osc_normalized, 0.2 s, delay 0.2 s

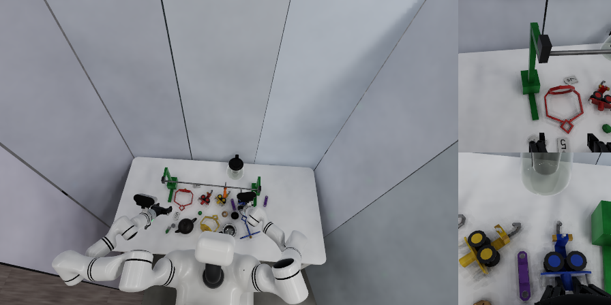R 428 -130 19, 49 10 -87, 20 -98 0, 15. L 338 296 166, 59 -17 -79, -20 -98 7, 58. Camera -103 -35 1409, 54 1 -84, 6 -100 3

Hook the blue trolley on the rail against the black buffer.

[-0.009, 0.001, 0.071, -0.016, -0.004, 0.017, 1.00, 0.000, 0.000, 0.000, 0.000, 0.000, 0.000, -1.00]
